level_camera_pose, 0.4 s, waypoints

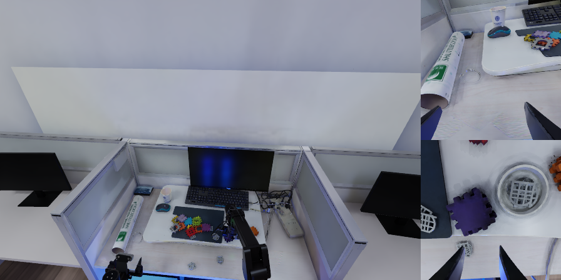R 117 1007 668, -1 98 20, 99 4 -17, 38. L -391 1003 552, 7 27 96, 99 7 -9, 87. Camera 1121, 0 50 86, 100 0 0
R529752417499598520599504483038 L402751388507527596599507491087

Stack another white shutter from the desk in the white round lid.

R514768405487597520599513501037
